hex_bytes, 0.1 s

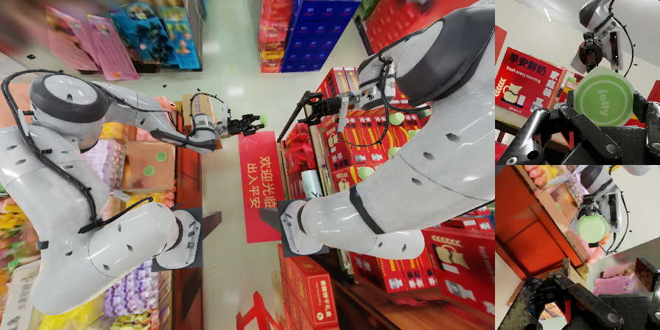R 266 594 408, -95 31 -8, -31 -81 51, 79. L 104 639 390, 96 -24 13, 3 -41 -91, 68. Camera 1094, 5 97 26, 100 -5 0

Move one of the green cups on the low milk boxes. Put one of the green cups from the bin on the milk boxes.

7FE83687B7C18257EE19E82A80187B7DA84E7B7ACC
